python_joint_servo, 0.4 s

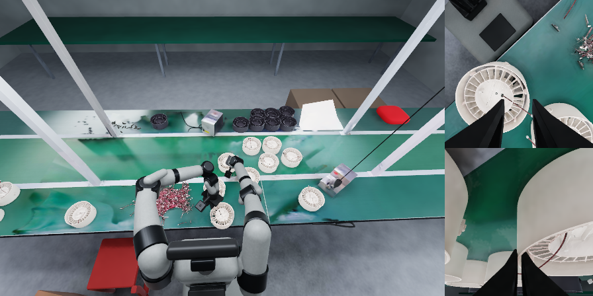R joints -45 1 -23 -36 -109 -29 -48, 647 -175 65, 42 -28 -86, 52 86 -2, 3. L joints -77 16 -85 -84 -27 -70 -67, 300 2 181, -20 17 -96, 66 75 -1, 27. Camera -103 -40 1174, 63 -3 -78, -3 -100 1
right.servo_j([-0.777, 0.013, -0.397, -0.627, -1.905, -0.498, -0.834])
right.gripper.move(0.003)
left.servo_j([-1.346, 0.274, -1.478, -1.474, -0.464, -1.227, -1.167])
left.gripper.move(0.027)

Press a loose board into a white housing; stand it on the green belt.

right.servo_j([-0.769, 0.001, -0.392, -0.631, -1.920, -0.498, -0.845])
right.gripper.move(0.000)
left.servo_j([-1.344, 0.273, -1.475, -1.466, -0.473, -1.233, -1.163])
left.gripper.move(0.028)
